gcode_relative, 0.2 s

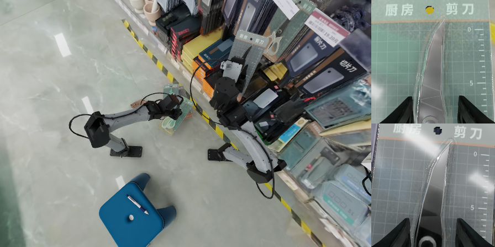R 285 -279 475, 88 -48 -1, -47 -86 21, 41. L 243 -14 107, 36 -39 -85, -52 -84 17, 41. Camera -108 -102 957, 31 4 -95, 5 -100 -3

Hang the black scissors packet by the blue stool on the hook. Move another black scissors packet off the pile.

T1 G91 G1 X8.5 Y-16.6 Z12.0 A-0.4 B-1.6 C-2.7 S0.0
T2 G91 G1 X-19.6 Y-22.1 Z1.9 A0.2 B-0.7 C-1.5 S0.0
